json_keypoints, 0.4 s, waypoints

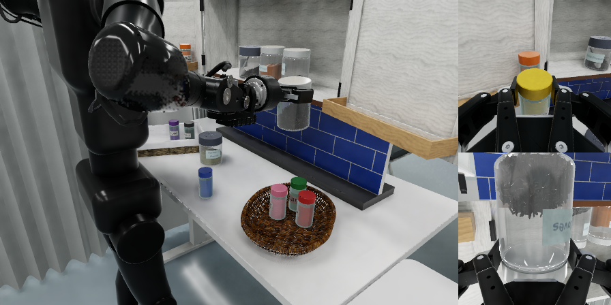R 356 -292 345, 97 19 -13, -20 98 0, 80. L 307 346 388, 98 -20 -7, -20 -98 1, 44. Camera -215 -819 519, 53 75 -41, 82 -58 0
{"right": {"points": [239.6, -315.7, 360.1, 366.1, -341.7, 344.9, 346.4, -243.2, 344.4]}, "left": {"points": [190.3, 370.3, 396.3, 300.9, 314.3, 388.5, 314.1, 377.3, 388.2]}}

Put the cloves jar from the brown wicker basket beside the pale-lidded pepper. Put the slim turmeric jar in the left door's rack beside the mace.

{"right": {"points": [325.6, -276.5, 432.0, 448.1, -279.8, 415.6, 434.9, -221.2, 414.8]}, "left": {"points": [231.0, 403.0, 443.7, 347.6, 375.8, 430.9, 350.5, 395.6, 430.8]}}
